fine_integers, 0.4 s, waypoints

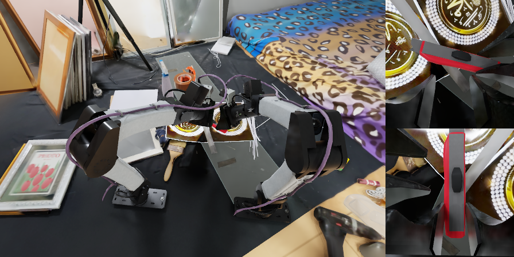R 304 -62 116, 22 74 -64, 78 -53 -33, 28. L 302 -1 141, 64 -39 -67, -34 -92 22, 47. Camera -194 10 722, 61 6 -79, 10 -100 0
30351,-6248,11629,-21743,-9541,-7267,2848,30212,-76,14108,25748,-3335,10609,4747

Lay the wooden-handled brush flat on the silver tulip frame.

29330,-6868,10881,-22223,-9313,-6522,0,25594,4599,14121,27710,-2718,9081,4788
